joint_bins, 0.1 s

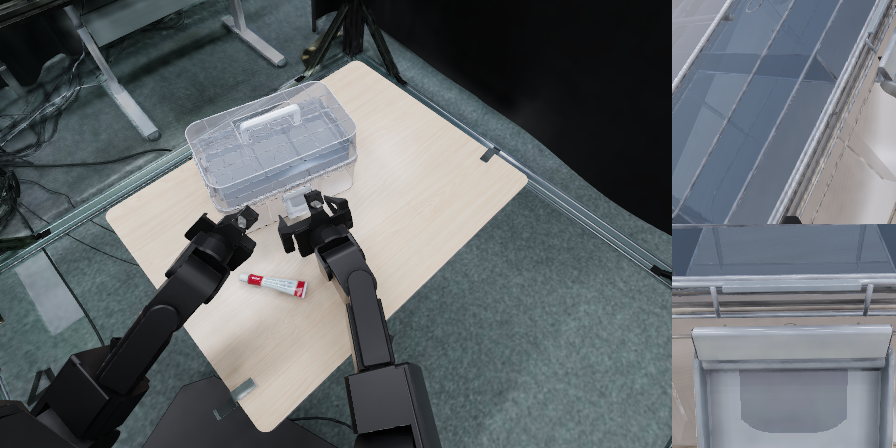R joints -33 4 42 -68 -25 18 20, 534 109 69, 55 77 -32, 82 -58 0, 99. L joints 2 -5 -13 117 -30 -5 -58, 436 188 137, 90 23 -38, -3 -82 -57, 0. Camera 182 -137 744, 45 22 -86, 45 -89 0

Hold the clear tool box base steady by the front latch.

126 125 129 133 129 128 126 255 129 128 128 127 128 128 128 0
